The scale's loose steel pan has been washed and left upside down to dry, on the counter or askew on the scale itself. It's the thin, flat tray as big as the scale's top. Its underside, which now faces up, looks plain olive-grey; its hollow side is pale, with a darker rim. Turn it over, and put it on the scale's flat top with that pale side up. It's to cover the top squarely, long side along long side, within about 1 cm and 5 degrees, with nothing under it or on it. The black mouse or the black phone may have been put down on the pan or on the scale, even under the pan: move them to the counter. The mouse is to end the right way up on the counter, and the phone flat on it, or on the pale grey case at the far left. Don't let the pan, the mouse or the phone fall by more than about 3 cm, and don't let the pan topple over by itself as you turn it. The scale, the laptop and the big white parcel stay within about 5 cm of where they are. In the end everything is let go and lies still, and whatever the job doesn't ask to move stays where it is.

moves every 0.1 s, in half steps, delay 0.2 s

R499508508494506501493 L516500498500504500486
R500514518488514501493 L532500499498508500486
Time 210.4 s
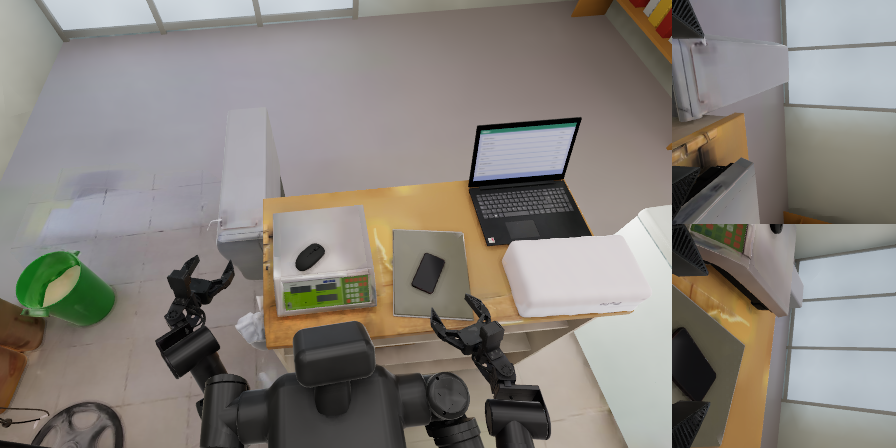C558 R576761348466525591594499535103e583726207 L406763386515527595599499484104e430790270

R492528537474526501494e578462532 L570500494496518502488
R490542553464536502500e628474568 L600500491494526505494e468494487
R476552557458536501500 L618500489492530505500e461492492
R479548565458538499500 L618502489493530507500
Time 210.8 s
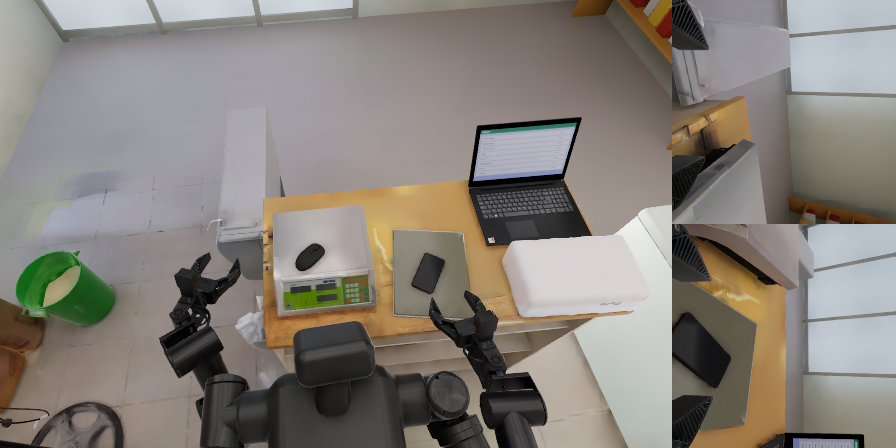C558 R578766354483537591598505517096e592724212 L416763385523529593597499476090e428790270

R480548573454542499500e677516758 L624498490493532507500
R480556577448548500500e647494812 L626496490493534507500
R480566579444552500500e597464837 L626492490495534507500
R480572577439552499500e540438832 L626494490495532507500
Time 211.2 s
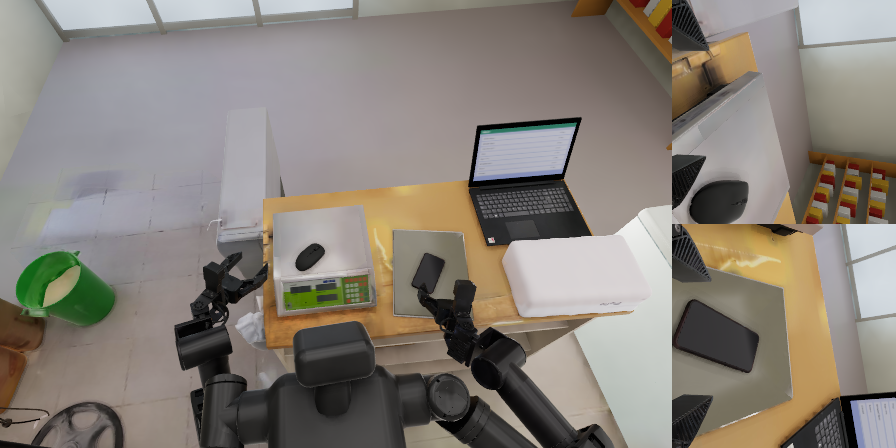C558 R577775364505559580599510487096e619725242 L441764383542536584590500456089e422789272

R487568566453538497500e495440750 L620496495496530504500
R490558555474522497500e473462658 L612496498496528504500
R503562532488510497500 L582516511496518502500
R511554525 L555528526500510502500
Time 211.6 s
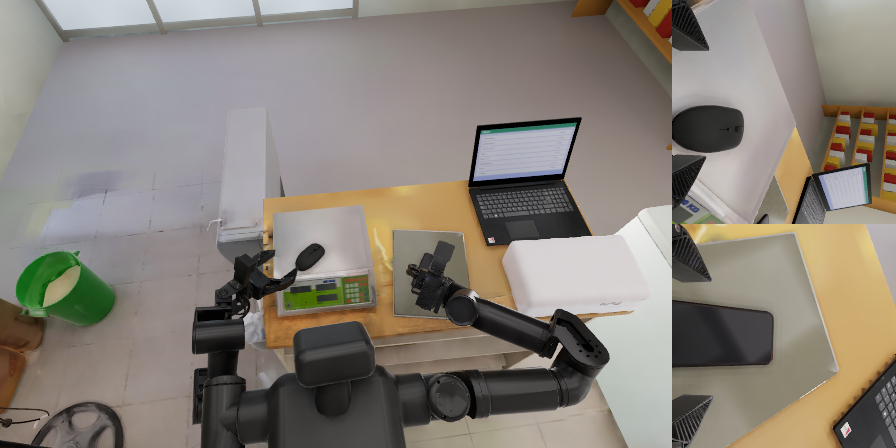C558 R575788377524582552590502456096e629718292 L465763381557541571578500437089e419786281

R510548515 L535538526
R507544507 L528540521
R504532504 L518532514
R502524502 L511526507
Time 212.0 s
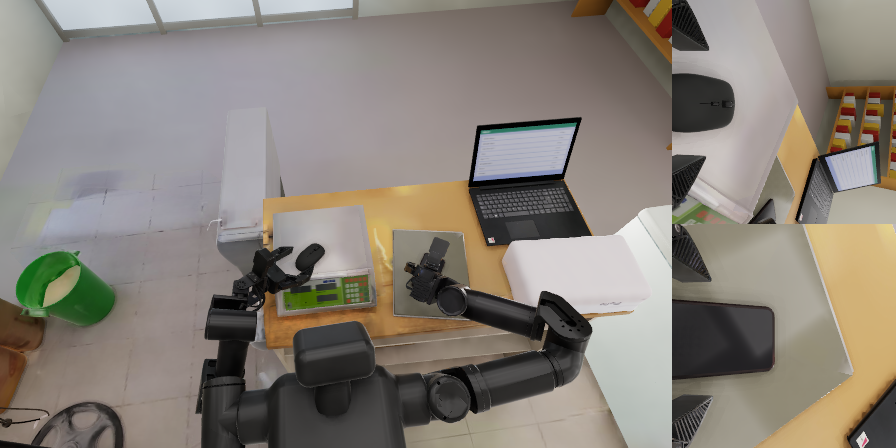C558 R576798382526583550589500454096e626717301 L476768385561541567573502432089e421786284

R502514500 L504514504
R500506498 L502508500
Le492498499
hold
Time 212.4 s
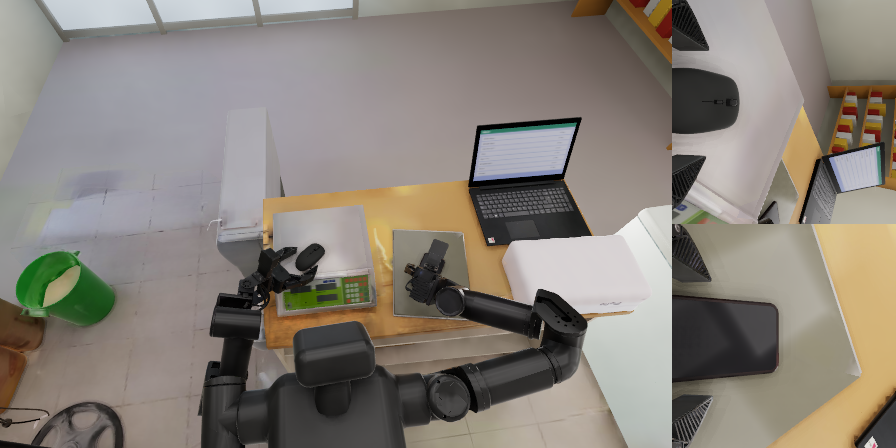C558 R577801383527583549589499454096e625717303 L478772387562542567573501432089e423787282

L496500502
hold
hold
hold
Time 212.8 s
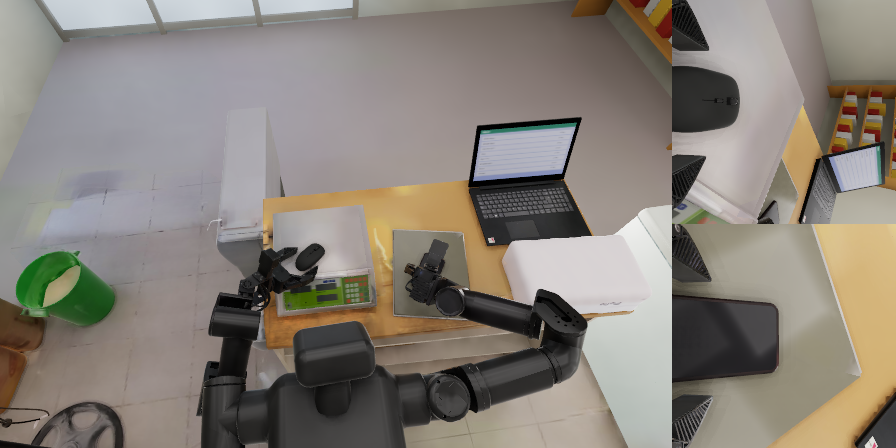C558 R577801383527583549589499454096e625717303 L478772387562542567573501432089e422787282

hold
R500502500500500502460 L500506504500498500460
R500506500498502502460 L501510510500498500460
R502504500498502500464 L503508508500500500460
R502504498498500500479 L502502502500500500478
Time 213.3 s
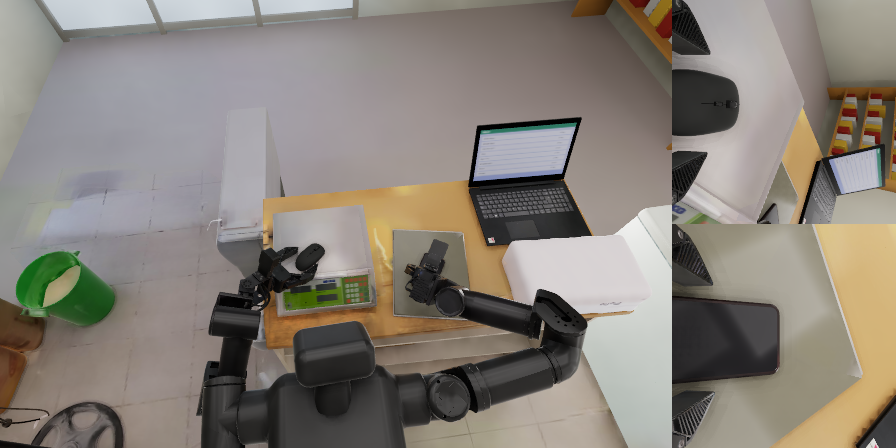C558 R576801383526583549589500454083e625717303 L478773388561542567574501433075e422787282

R502502498500500500479 L502500500500500500486
R502502498500500500479 L502500500500500500486
R504488502 L500484496500500500486
R504472504 L497468492
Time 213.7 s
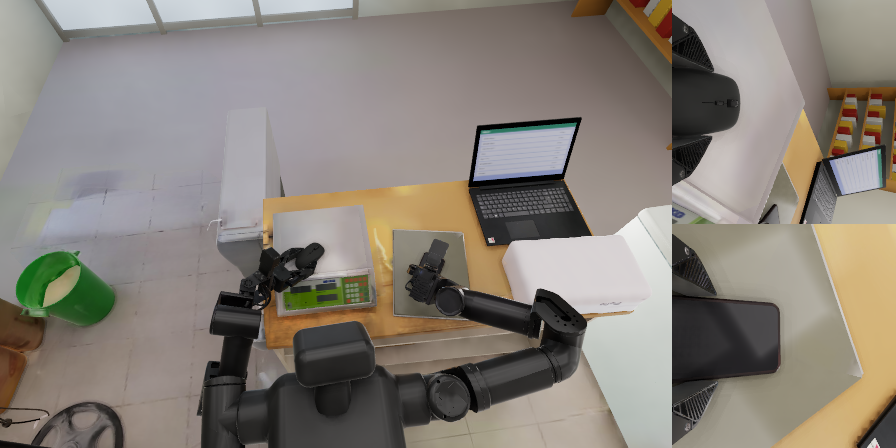C558 R576802383526583549588500453076e625717303 L478773388561542567574501433058e422787283

R506460517 L492458485
R506454534 L485456477
R507468525 L490472485e483492508
R504482514 L496486496
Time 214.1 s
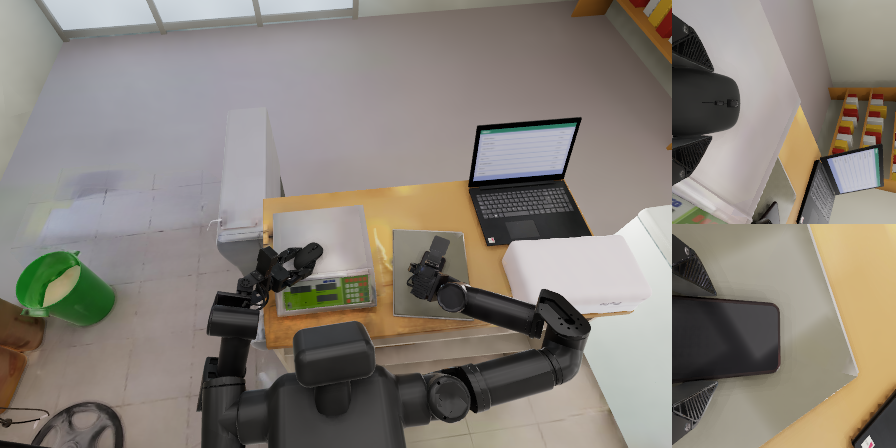C558 R577798384526584548589499454076e626716302 L477769386561542567574500433058e422786285

R501492506 L494496503
R500492504
R500492504
R501492506
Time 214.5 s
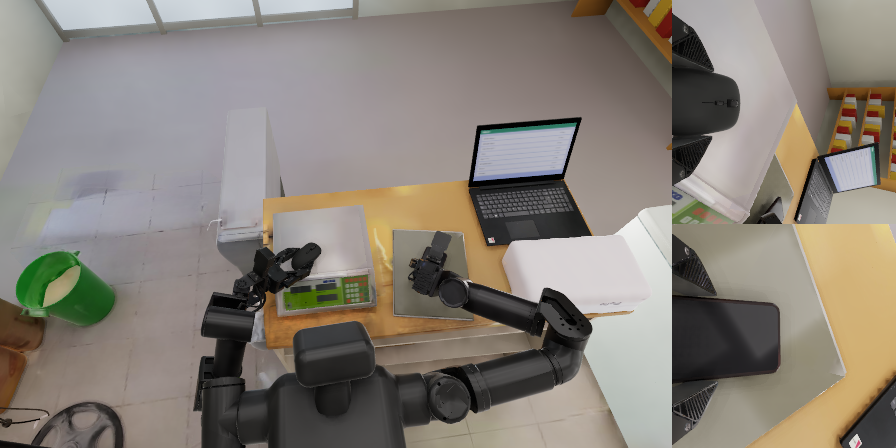C558 R577795386526584548588500453076e626716302 L476766385561542567574501433058e420785286

R501494506
R500494504
R500494504
R500494504
R500494504
R500494504
R500494504
R500496504
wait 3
R506498515500498500490 L494502483500504500490
R509498531500494500490 L486502467500506500490
R522496568500488500490 L468508431498514500490
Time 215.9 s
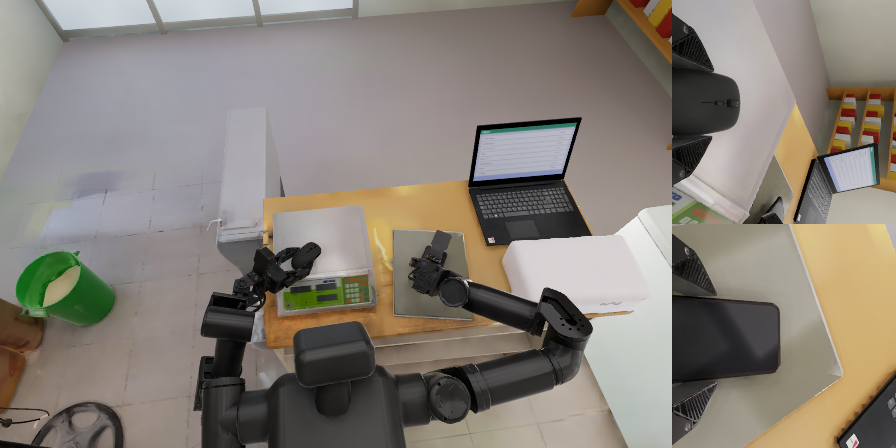C558 R578795387526583549589500454076e626715303 L476766384561542567573501432058e419785285

R533496597500482500490 L457510400498522500490
R543490618502482498490 L443516387498524502490
R544490622502480498490 L441522382496524502490
R542492624502480500490 L441532384496522502490
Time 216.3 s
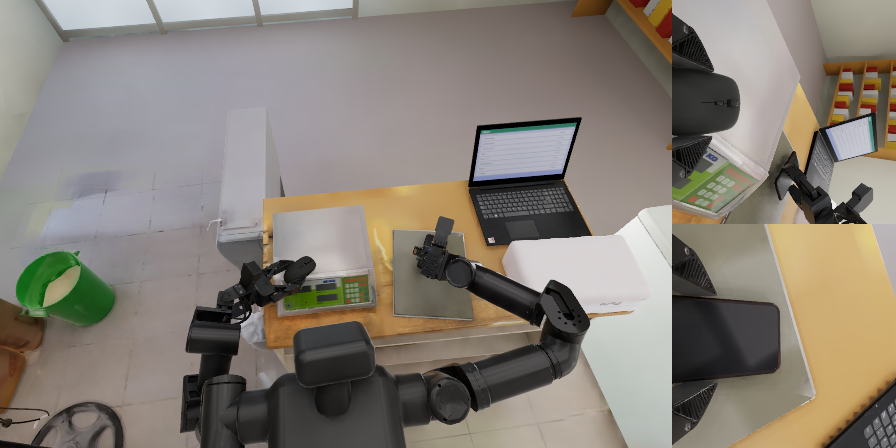C558 R583795404519584551594499465076e623713309 L469765366572540556561502421058e411784269

R546492622502480498490 L445538385496522502490
R546492622502480498490 L459568398494520501490
R545494620500480498490 L469594415492516499490
R546506608500484498490 L480610430490512497490e525464397
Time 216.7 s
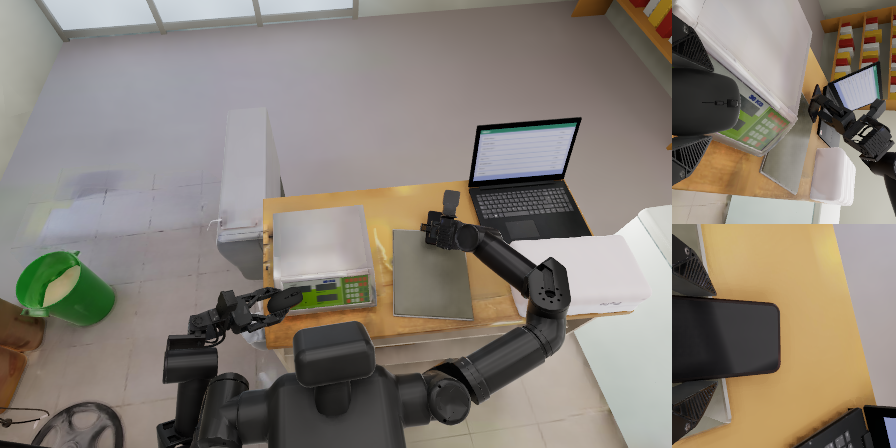C558 R589794426511583554598500480076e616709320 L461769346580541545547505412058e408780246

R541516596500486498490 L488610443492510499490e522468425
R527538559498492496490 L500596468494506499490
R517552530 L509580487494502497490
R507552509 L508554499
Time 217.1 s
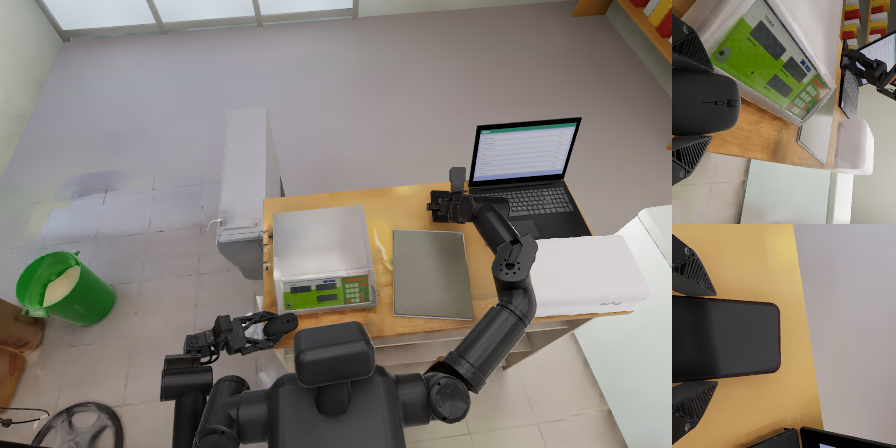C558 R596794447504583556600500493076e602708334 L457787334583542536538503408058e412775229

R506538503 L504536500
R502526500 L502524500
R502522498 L502520500
R502514498 L502512500
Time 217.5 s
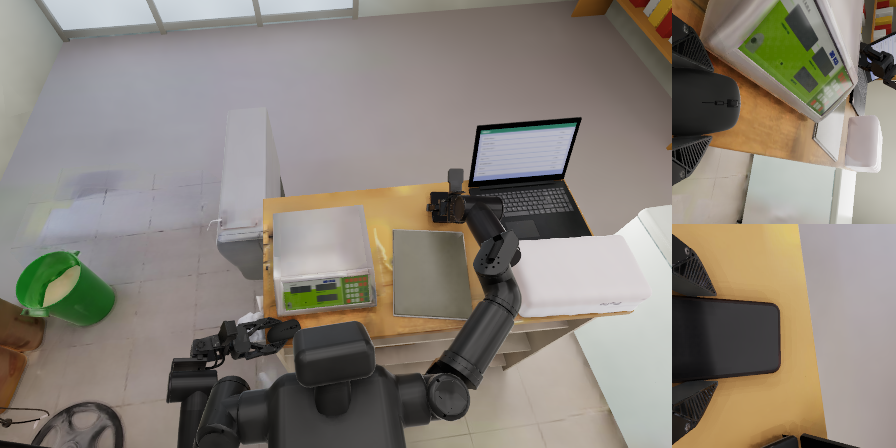C558 R598802450505583555600499493076e596712339 L458797334584542534537501407058e414774227

R500508500 L502504500
R500504500
hold
hold
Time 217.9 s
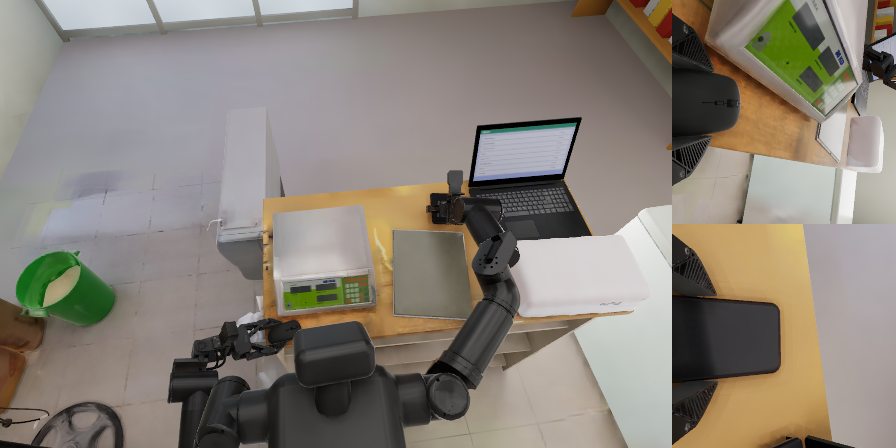C558 R598803450505583555600499493076e596713339 L458799334584542534537501407058e414775227

hold
hold
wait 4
R500500500500500500514 L500502500500500500514
R500500500500500500514 L500502500500500500512
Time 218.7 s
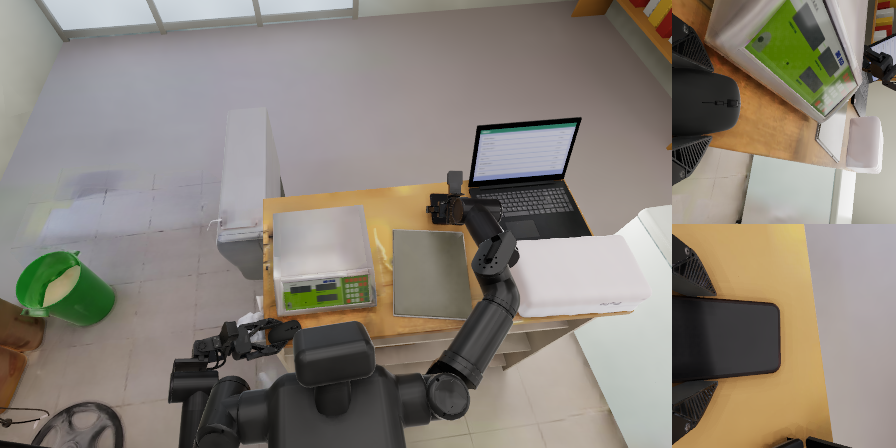C558 R598804450505583555600499493076e596713339 L458799334584542535538501407058e414775227

R500502500500500500512 L500502500500500500510
R500502498500500500506
R498504482 L496484498
R500506464496500500500 L492464497
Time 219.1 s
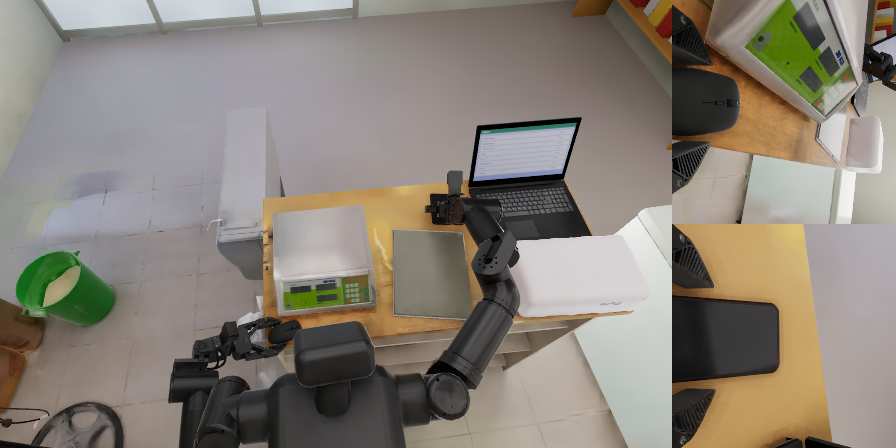C558 R598804450505583555600499493088e597713339 L458799334584542535538501407068e414775227

R498502442 L484426500500492502500
R494500428496500500500 L478400504500484502500
R492502430494500503500 L481404506504482502500
R492500443 L481422508504482502500
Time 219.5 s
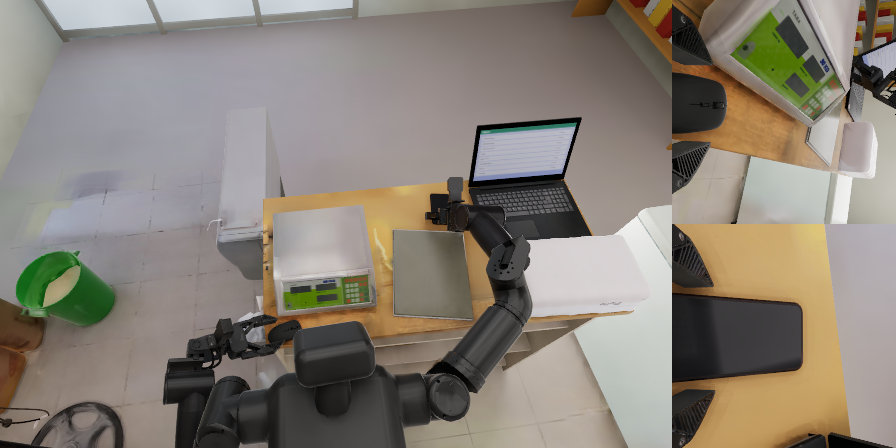C558 R598805441506584554600498492089e603712333 L456789334583542537542499409069e414774227

R498498448496502500500 L489458505502488502500
R503500449 L496484502
R508500443496506500500
R515502434496512500500 Le488492497
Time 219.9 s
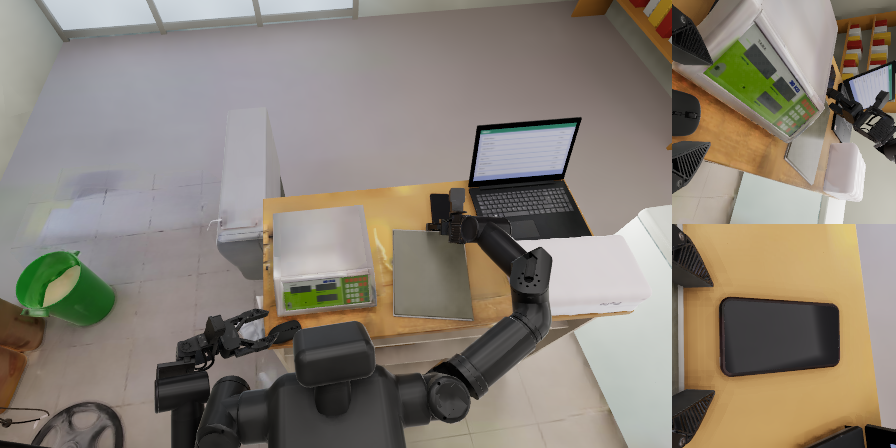C558 R597805430505586551600499492089e612711324 L453777335578542546550501414069e415774226

R514504430496512500500 Le485490496
R512504430496512502500
R510504430498512502500
R510504430498512500500
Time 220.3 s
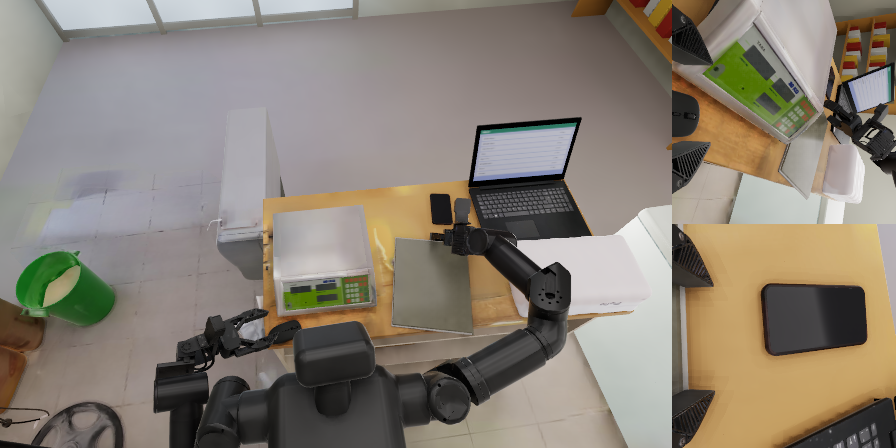C558 R600805416509587549598499483089e620712313 L453777335578542546551501414069e414773225

R509504431496510500500
R507504433496510502500
R509504435496510502500
R507504433498510500500
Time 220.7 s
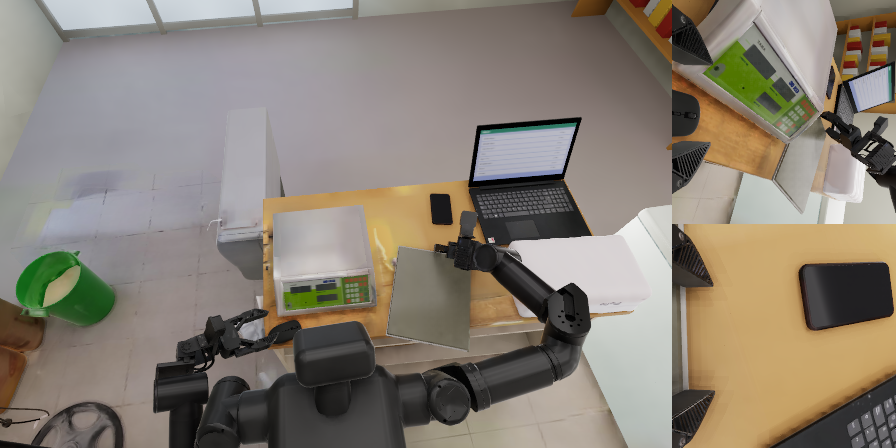C558 R602805405513587548597499476089e625714303 L453777335578542546551501414069e414773225

R504504447498508500500 Le488492497
R502504462 Le488492497
R502502480
R501502490
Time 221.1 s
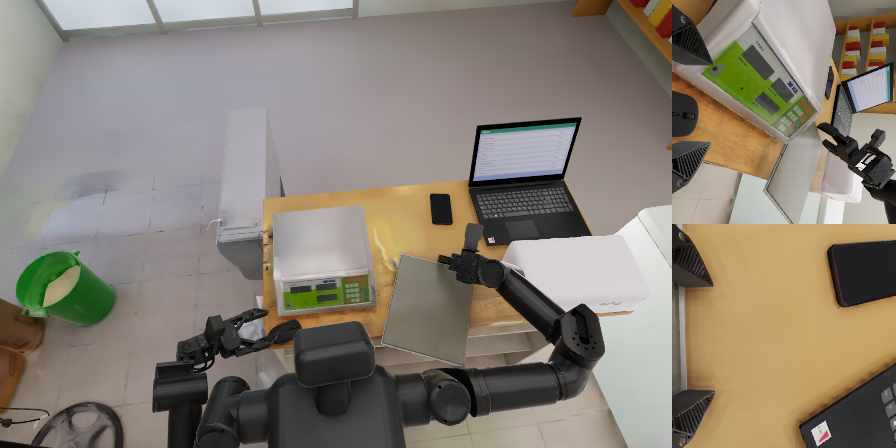C558 R604805394515587546595499469089e628717294 L453777335578542546551501414069e413772225

hold
hold
hold
R502484502498502500460
R503468506498502500460
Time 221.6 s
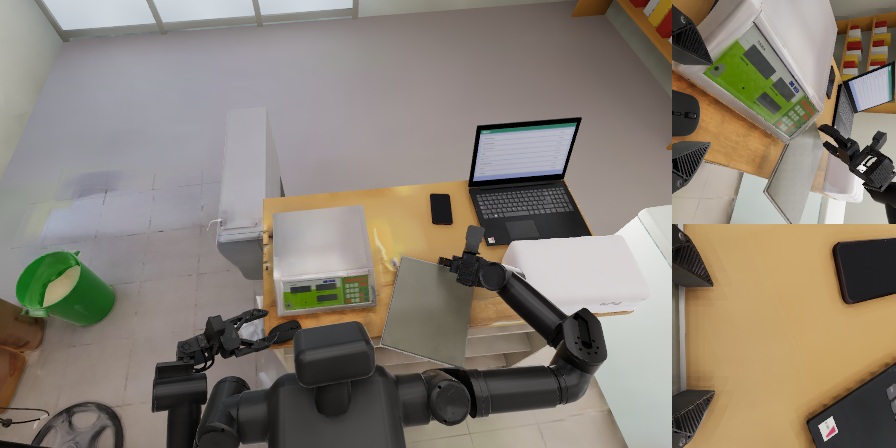C558 R604805392515588546595499469090e629718291 L453777335578542546551501414069e412772225

R507458471514484484460
R507454433531466468473
R498464388534454464486
R494468390535454466493
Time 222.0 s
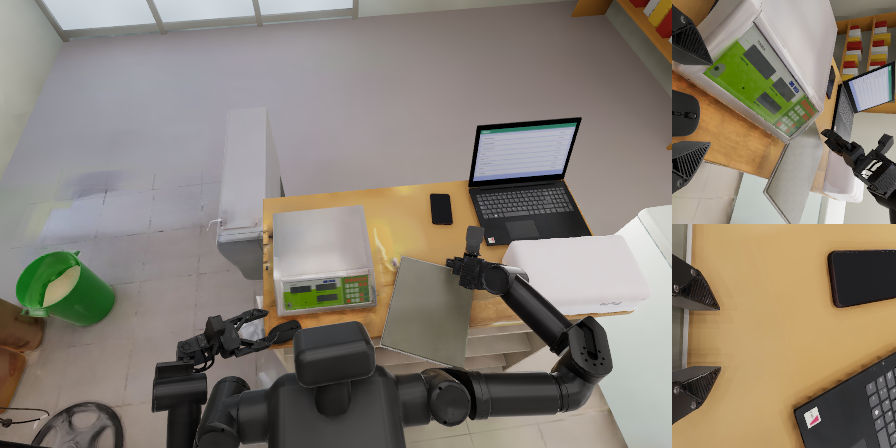C558 R606799388520583552597492477048e629720283 L453777335578542546551501414069e412772225

R497482416522472478500
R498482406523470473500
R502472387536454460500
R499476347539446453500e359384294
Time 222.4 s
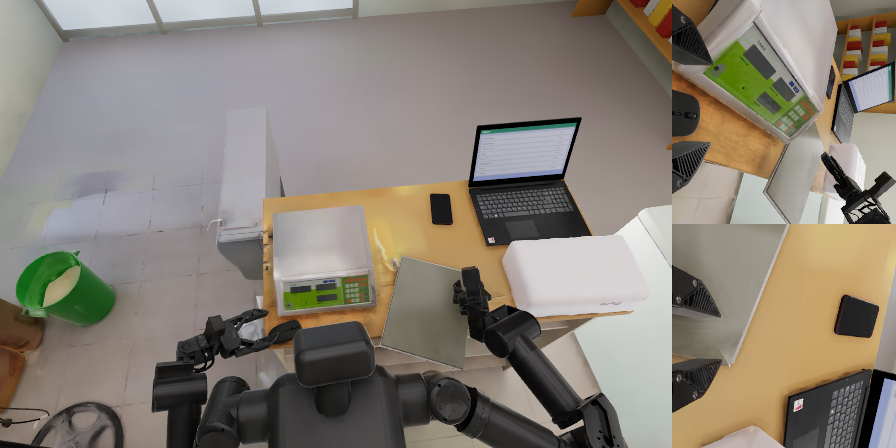C558 R606793371519564574596471501038e623728248 L453777335578542546551501414069e412772225

R496476331539440447500e357378331
R481492345523446455500e385398384
R473502326523440451500e398426415
R485498325529442451500e426472446
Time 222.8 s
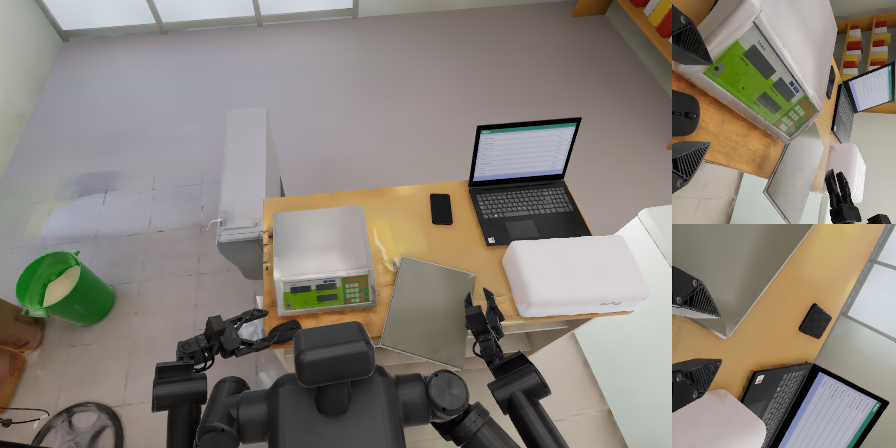C558 R609784357511538592584447512038e608719222 L453777335578542546551501414069e412772225

R499504341537442448500e459530472
R504512353541442447500e483576490
R507536395541442449500
R516552442541448453500
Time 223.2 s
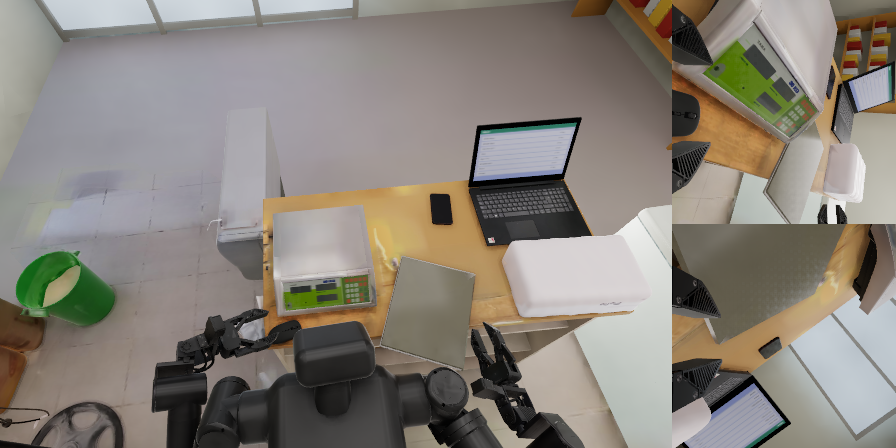C558 R604782329482517597552418524038e596716213 L453777335578542546551501414069e412772225

R510564483545448455500e534648571
R508578497549446452500e550612585
R494566517538456462500e542578574
R477554531529464471500e533558561
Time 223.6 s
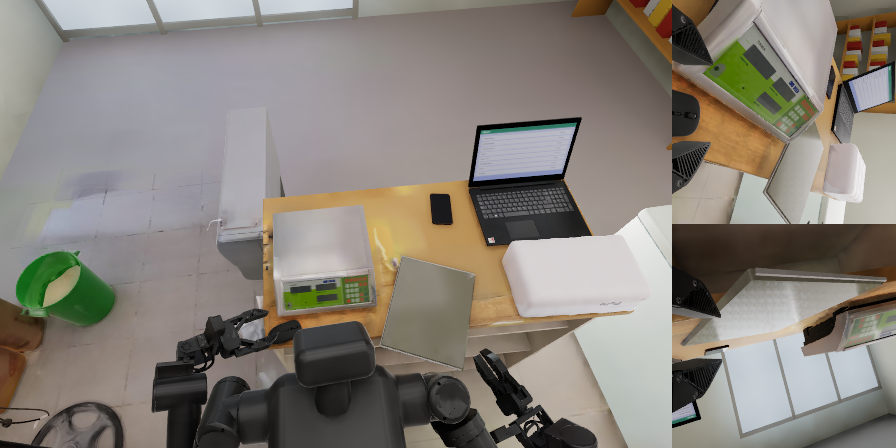C558 R604792316453504588517402514038e598738219 L453777335578542546551501414069e412772225

R465524550515482488500e512540537
R460506555
R459498551
R461498547
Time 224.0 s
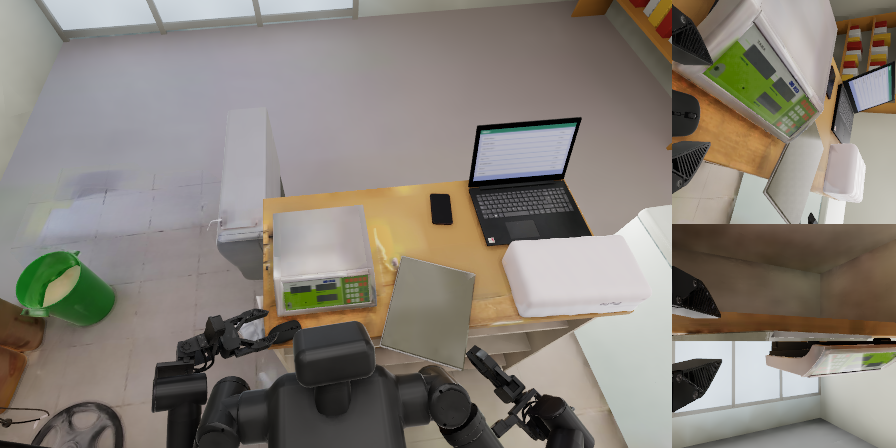C558 R599801322438500578500400500038e603748228 L453777335578542546551501414069e412772225

R473498533
R482498520
R491500509
R494500503
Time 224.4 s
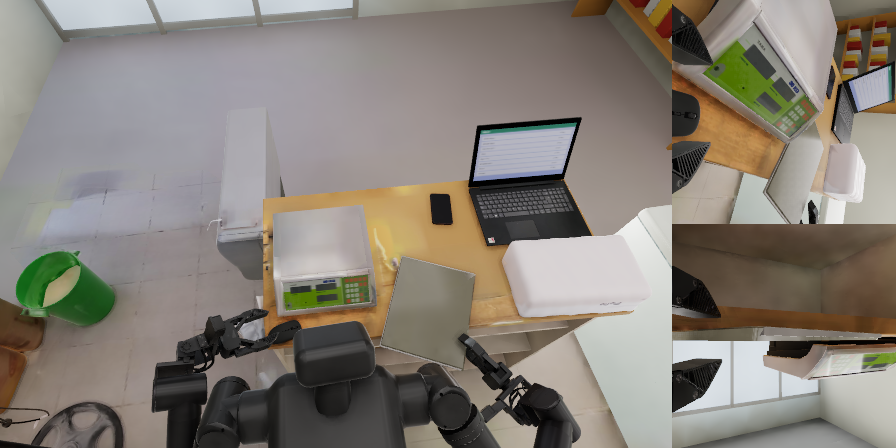C558 R593801330438500578500400500038e601753229 L453777335578542546551501414069e412772225

hold
hold
R496504500500500502462
R492506503500500502462
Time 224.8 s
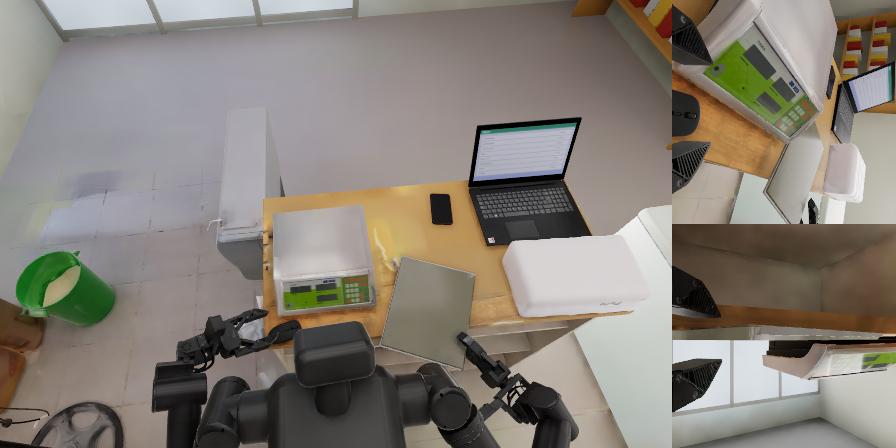C558 R592800331438500578500400499038e601753229 L453777335578542546551501414069e412772225

R494504503500500500472
R500502502500500500492
R503486506500500500492
R503470510500500500492
